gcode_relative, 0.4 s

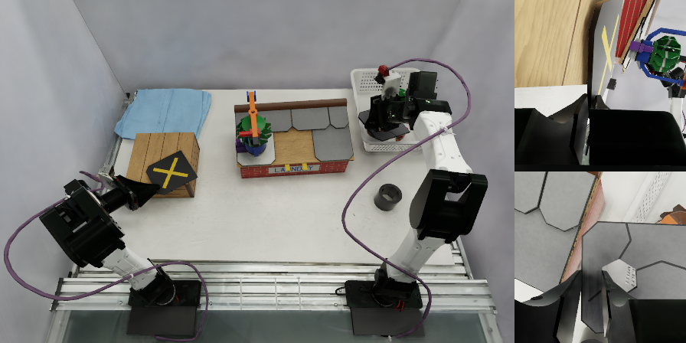R 461 -302 192, 63 40 -67, 44 -89 -12, 22. L 289 359 108, 72 -63 -30, 22 -20 96, 8. Camera -157 10 958, 51 3 -86, 1 -100 -4

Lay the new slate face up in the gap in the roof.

T1 G91 G1 X55.2 Y-42.1 Z-37.9 A2.7 B3.0 C-17.6 S9.2
T2 G91 G1 X1.2 Y1.5 Z2.8 A0.1 B-0.9 C0.0 S0.0
